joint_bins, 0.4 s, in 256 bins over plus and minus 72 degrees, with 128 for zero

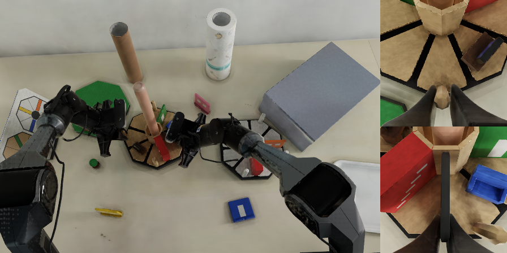R joints 38 123 -81 37 30 -60, 366 46 47, 19 48 -85, 93 -38 -1, 5. L joints 1 120 -80 -30 59 107, 395 220 59, 1 -41 -91, -100 -2 0, 13. Camera 70 22 865, 39 0 -92, -5 -100 -2

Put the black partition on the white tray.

127 126 132 125 131 130 0 128 128 128 128 128 128 0
